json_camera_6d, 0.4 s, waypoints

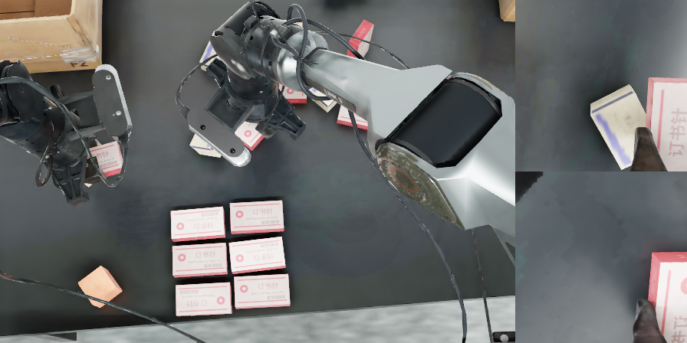R -1 -69 899, 4 31 95, -76 -61 23, 39. L -206 -13 828, 18 27 95, 30 90 -31, 38. Camera 853, -4 -31 -95
{"right": {"position": [-0.001, -0.069, 0.899], "rotation": [-0.653, 0.729, -0.208, -0.757, -0.613, 0.228], "gripper": 0.039}, "left": {"position": [-0.206, -0.013, 0.828], "rotation": [0.936, -0.342, -0.081, 0.303, 0.901, -0.311], "gripper": 0.038}}

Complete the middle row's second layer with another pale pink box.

{"right": {"position": [-0.001, -0.069, 0.899], "rotation": [-0.653, 0.729, -0.208, -0.757, -0.613, 0.228], "gripper": 0.031}, "left": {"position": [-0.206, -0.013, 0.828], "rotation": [0.936, -0.342, -0.080, 0.303, 0.901, -0.311], "gripper": 0.030}}
